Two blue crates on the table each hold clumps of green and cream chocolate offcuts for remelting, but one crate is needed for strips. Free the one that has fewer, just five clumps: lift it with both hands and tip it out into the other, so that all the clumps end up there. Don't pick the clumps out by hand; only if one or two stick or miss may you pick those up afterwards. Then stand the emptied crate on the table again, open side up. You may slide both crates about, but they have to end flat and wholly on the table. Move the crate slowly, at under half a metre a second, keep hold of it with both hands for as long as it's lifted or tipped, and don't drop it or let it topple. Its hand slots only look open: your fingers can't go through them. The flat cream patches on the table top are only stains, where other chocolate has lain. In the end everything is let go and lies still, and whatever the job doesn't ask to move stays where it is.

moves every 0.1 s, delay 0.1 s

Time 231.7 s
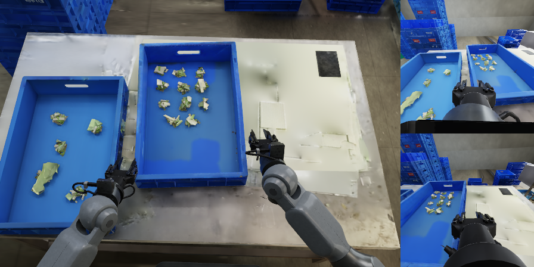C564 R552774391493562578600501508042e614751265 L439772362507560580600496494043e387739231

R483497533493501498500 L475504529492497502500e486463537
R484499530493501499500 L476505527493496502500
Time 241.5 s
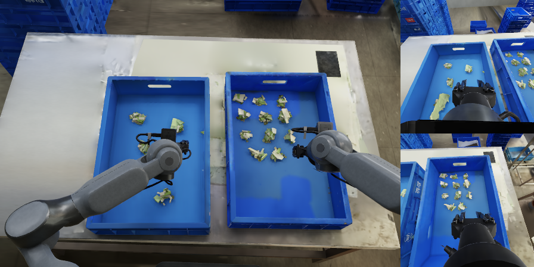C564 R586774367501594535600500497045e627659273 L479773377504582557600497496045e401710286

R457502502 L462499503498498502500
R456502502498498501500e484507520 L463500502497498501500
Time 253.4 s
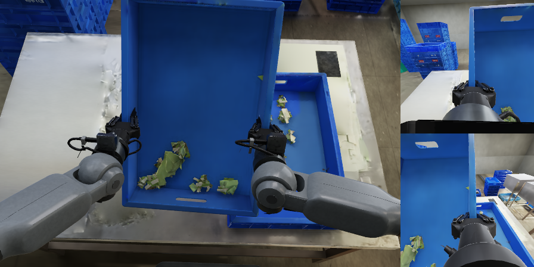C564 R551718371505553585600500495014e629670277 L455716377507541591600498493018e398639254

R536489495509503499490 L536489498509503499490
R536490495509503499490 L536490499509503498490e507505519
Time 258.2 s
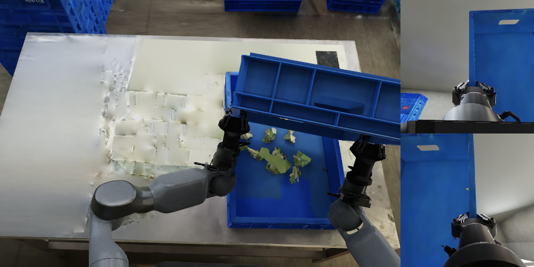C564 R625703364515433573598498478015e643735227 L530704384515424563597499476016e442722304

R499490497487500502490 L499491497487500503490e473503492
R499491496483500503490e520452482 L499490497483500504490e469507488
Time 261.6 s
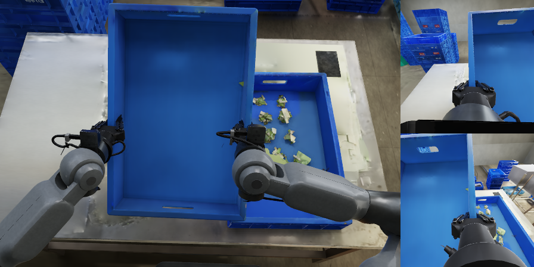C564 R535729373502567574600501497014e616692293 L438728376506556582600498495017e377701250

R471517508492498498490 L467515502492497501490e497482494
R470518508492498499490 L467516502492497501490
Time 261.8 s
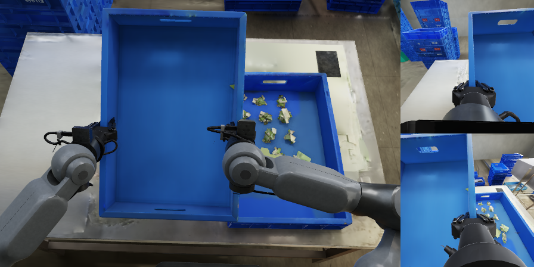C564 R527733374501573568600501498014e610688297 L431732376504563578600498497017e376698248

R470522507492498499490 L467518501492497501490
R471524507492498499490e472483512 L467519501492497501490
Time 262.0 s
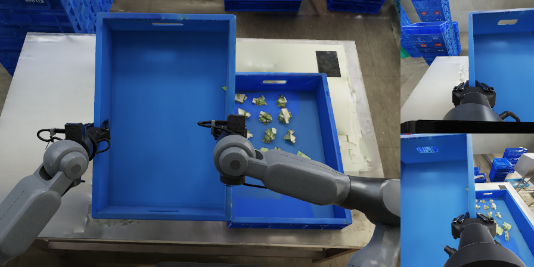C564 R522736375500577564600501499014e604687299 L425736375503568574600497498017e376692247

R474528506492498499490e474481510 L470523501491498501490
R480527506493498498490 L475524502492498501490
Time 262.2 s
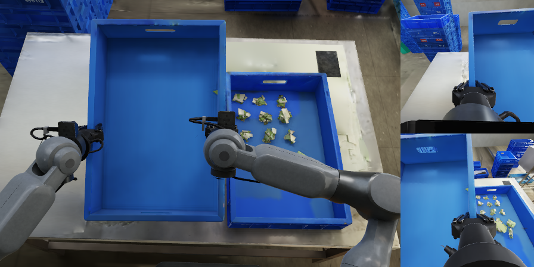C564 R516742375499581558600502500014e599685301 L420741375502573569600497499017e376686247

R484530506493498499490 L479527502492498501490
R488536505492499499490 L483532501492499501490
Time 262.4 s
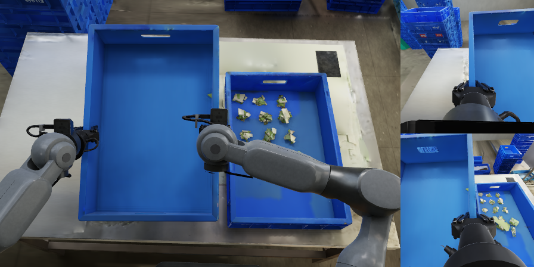C564 R513746376498584555600501501014e596684303 L417744375502575566600497500017e377683248

R492538504493499499490e484506506 L487534501492499501490
R494539503493500499490e486507505 L490535501493499501490
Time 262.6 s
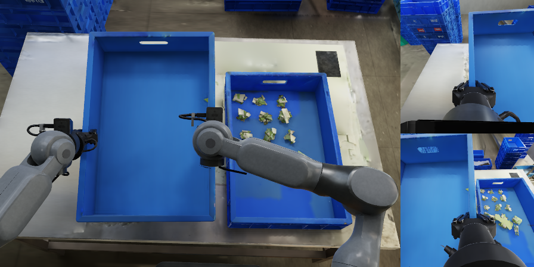C564 R511752376498587550600502501014e593686304 L415751375502579561600497501017e378681251

R499539502493500498490 L494536501493499501490
R500540502493499499490 L495536501493500501490e510489521
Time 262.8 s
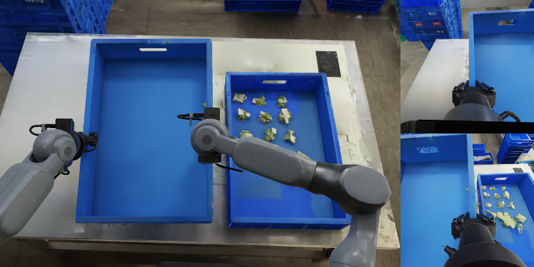C564 R509761376498590544600502501014e590688305 L413760375501583556600497501017e380679255

R501540501493499499490 L497536501493500501490e513487523
R501540501493500499490 L496535501493500501490
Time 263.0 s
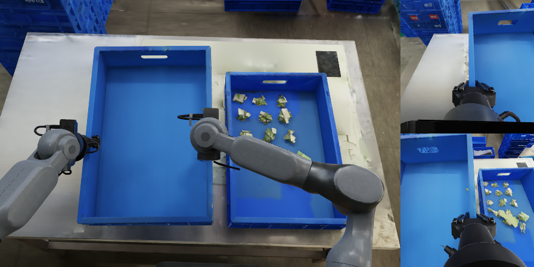C564 R510766376498591541600502501014e589691305 L414765375502585553600497501017e381678258

R501540501494500499490 L495535502493499501490
R501541500494499499490 L496536501494499501490
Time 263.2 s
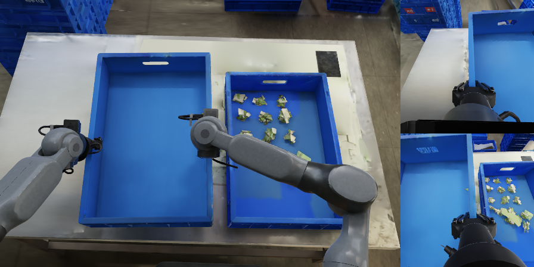C564 R509773376498593536600502501014e587694306 L413772375502588548600498501017e383677262

R502540500494499499490 L497537501494500501490
R502540500495500498490 L496537501495500501490e517496525
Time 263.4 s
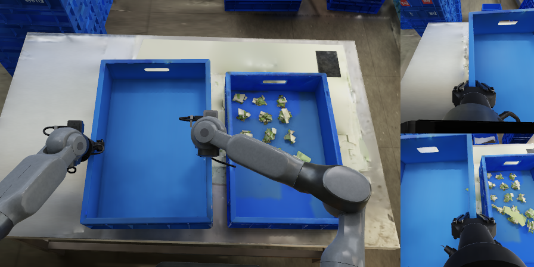C564 R509781376498595532600502501014e586697306 L413779375502590544600498501017e386677267

R501526500e493518500 L495522501e514490518
R500524500499499499490e495518499 L494518500498500502490
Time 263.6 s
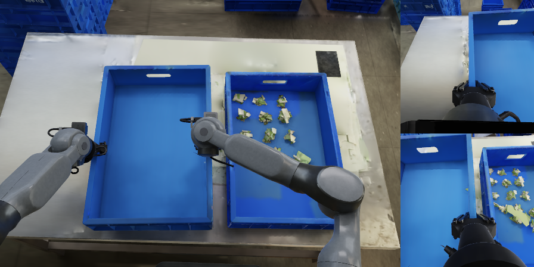C564 R510787376498596528600501500014e584700306 L414786375502591541600497502017e388677271

R500524502 L495518503
R503526501499499499490 L497523501
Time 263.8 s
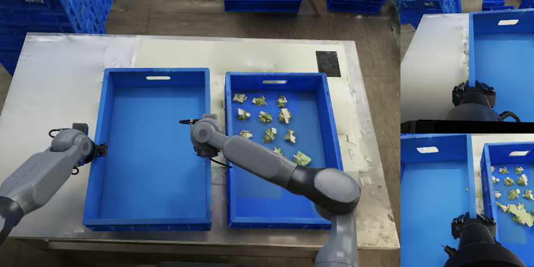C564 R509792376498596528600502501014e583704306 L413790375501591540600498502017e390677274

R502518500 L497515500e510495511
R502514500 L497511501e511492512
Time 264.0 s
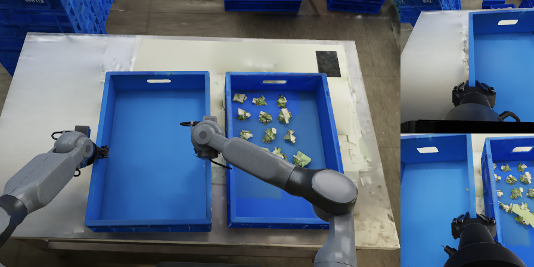C564 R509795376498596527600502501014e583705306 L414793374502592540600498502017e391677275

R501513501 L495508503
R501515500 L495510502
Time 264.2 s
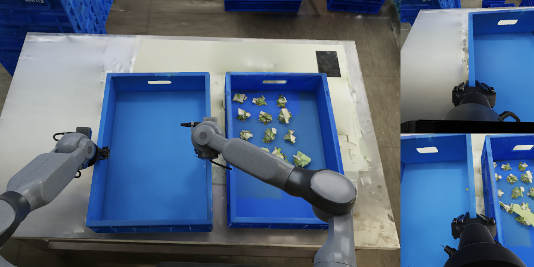C564 R510796376498596527600502501014e582706306 L414795375501592540600498501017e393676277

R501514500 L495510502
R501512500 L495508502e509496509
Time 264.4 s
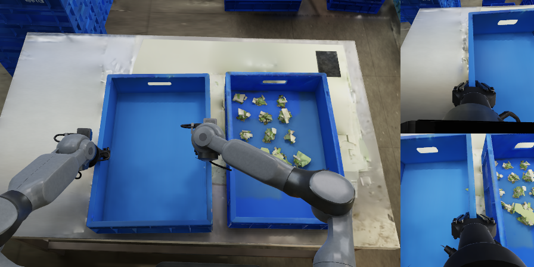C564 R510798376498596527600502501014e582707306 L414797375501592540600498501017e394676278

R501511501 L496507502e510494510
R501511501 L495506503
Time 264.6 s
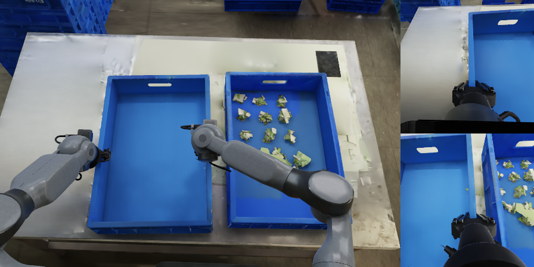C564 R510800376498596527600502501014e582708306 L414799374502592540600498502017e395676280

R501511501 L495506503
R501508500 L496504502
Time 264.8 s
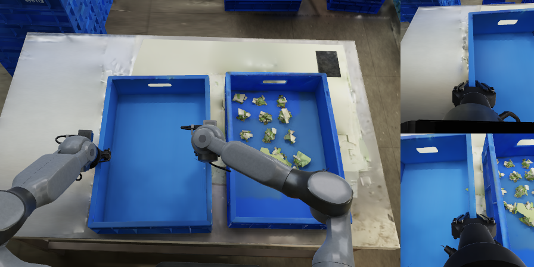C564 R509801376498596527600502501014e582708306 L414799375501592540600498502017e396675281

R501506499 L496503500
R502506499 L496502500
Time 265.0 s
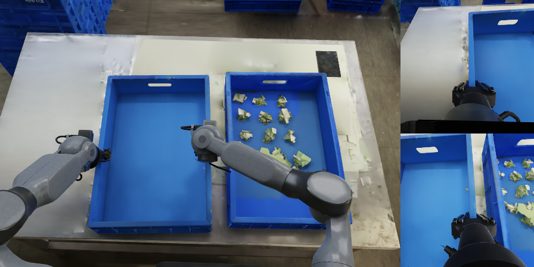C564 R509802377498596527600502500014e581709306 L413800375501591540600498502017e396675281

R502506498 L496502500
R502506498 L496502500
R502504499 L497502500
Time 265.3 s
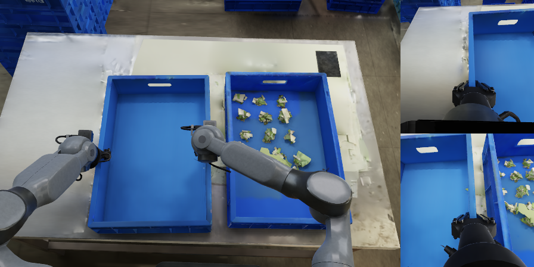C564 R509802377498596527600502501014e581709306 L413800375501591540600498502017e396675281

R502503499 L497502500
R502502499 L498501500
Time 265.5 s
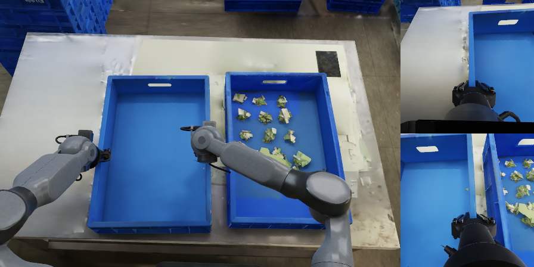C564 R509802377498596527600502501015e581709306 L413800375501591540600498502017e396675281

R502502500 L498501500
R502502500 L498501499
R502501500 L498501499
L498501499
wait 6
R501500500500500500535 L498500500499499500534
R501500500500500500535 L499500500499500500534
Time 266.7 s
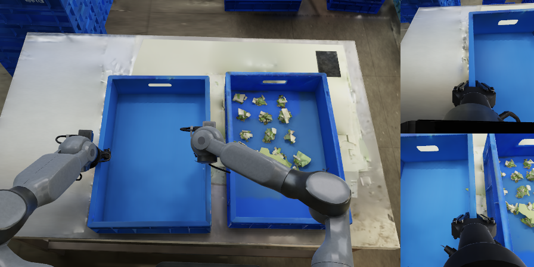C564 R509803376499596527600501502017e581709306 L413800375501592540600499501018e396675281

R499499501500501500529 L499500499499500500529
R495497500500501501511 L505500498499500499510
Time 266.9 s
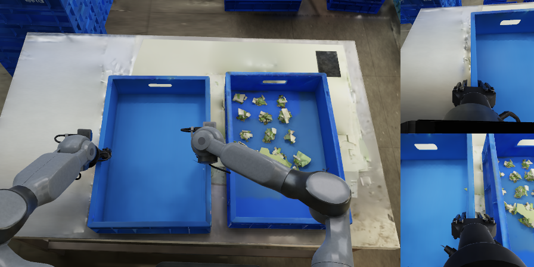C564 R511803376500596527600499502047e581709306 L411800376499592540600500502048e397675281

R495490498501500502500 L505492496501500499500e502488499
R496482496502500501500 L504484495e499483493
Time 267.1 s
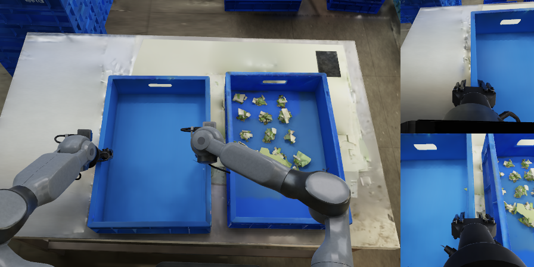C564 R510802376500596527600500502049e582708306 L412799375500591540600499502049e397674281

R498465492504500501500 L502467491503500499500
R497452488505500501500 L501454487505500499500
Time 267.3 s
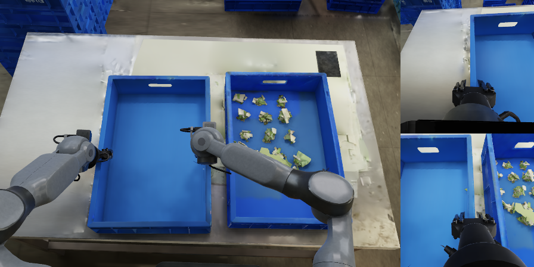C564 R510799375500596529600500501049e583707305 L412795374500591542600499502049e396671279

R497445487506499501500 L502448485506501499500
R497444487506499500500 L506448485506501499500
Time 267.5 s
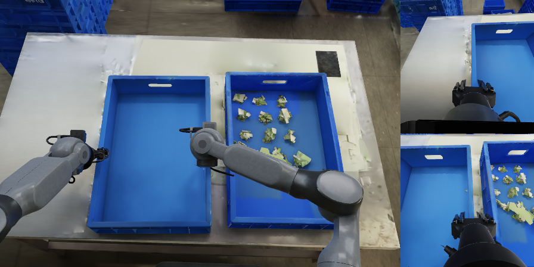C564 R510787372500594533600500501049e587702305 L411783371500589546600499502049e390666269

R498445486506500500500 L505448485506501499500
R497445487507500501500e512478497 L505448485505501499500
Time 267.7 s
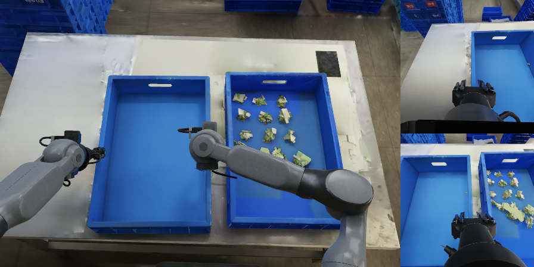C564 R510779369500593536600499501049e589698305 L411775369500587549600499502049e387664263

R497466492504499501500 L504468491503500499500e493490477
R498486497 L504488498e500492494
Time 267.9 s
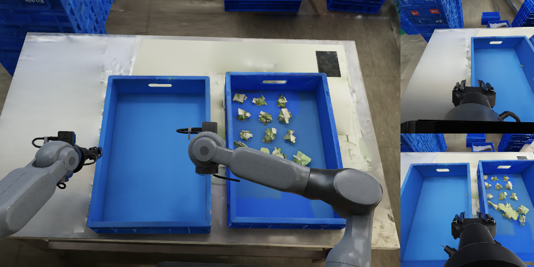C564 R509768367499592540600500502049e591695305 L412765366500585553600498502049e384662255

L502501498
hold
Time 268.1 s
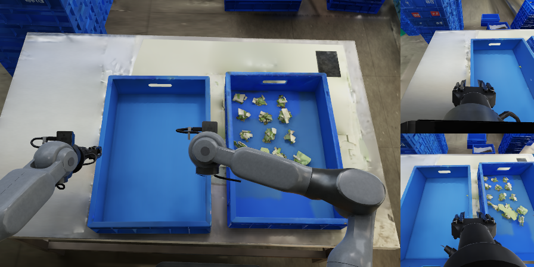C564 R509768367499592540600500502049e592694304 L412765366500585552600498502049e384661254

L502499499
L502499499
hold
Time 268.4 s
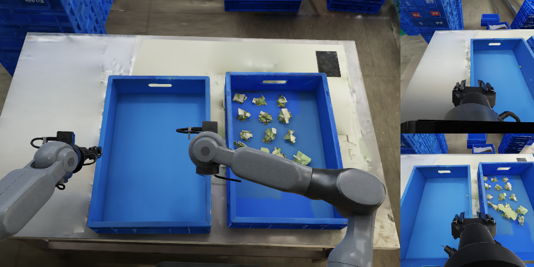C564 R510768367499592540600500502049e592694304 L412765366500585552600498502049e384661254

hold
hold
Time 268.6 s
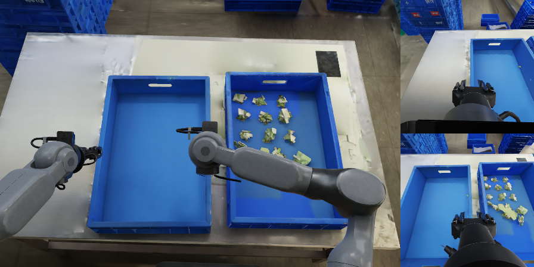C564 R509768367499592540600500502049e592694304 L412765365500585552600498502049e384661254

hold
hold
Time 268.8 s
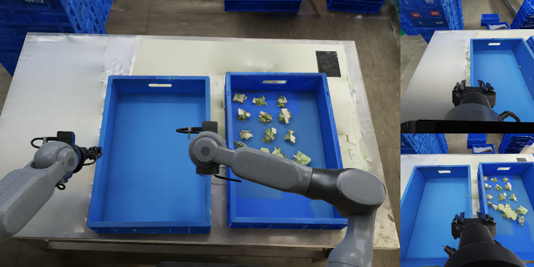C564 R509768367499592540600500502049e592694304 L412765365500585552600498502049e384661254

hold
hold
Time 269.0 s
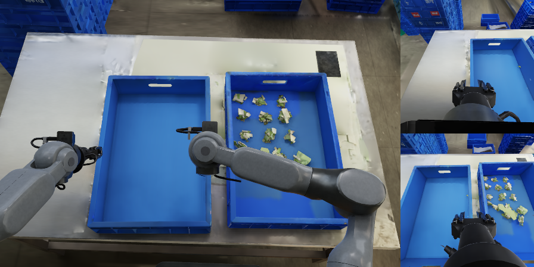C564 R509768367499592540600500502049e592694304 L412765365500585552600498502049e384661254

hold
hold
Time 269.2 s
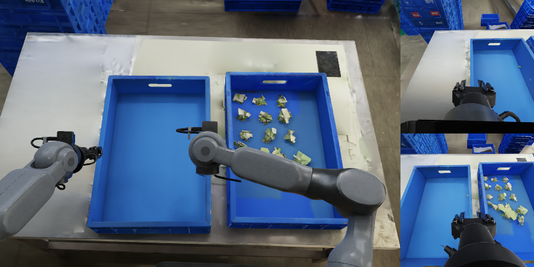C564 R509768367499592540600500502049e592694304 L412765365500585552600498502049e384661254

hold
hold
